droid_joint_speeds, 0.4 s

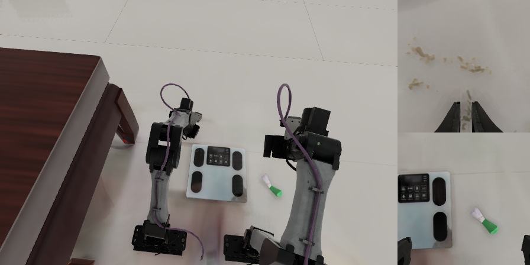R joints -13 74 91 -79 -7 -11, 273 -215 318, 48 1 -88, -2 -100 -1, 90. L joints -4 130 92 -35 9 17, 487 108 15, 27 -17 -95, -39 -92 5, 9. Camera -85 36 931, 54 3 -84, 9 -100 2

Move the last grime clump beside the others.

[0.00, 0.00, 0.00, 0.00, 0.00, 0.00, 0.00, 0.00, 0.02, -0.02, 0.03, -0.01, 0.00, 0.94]
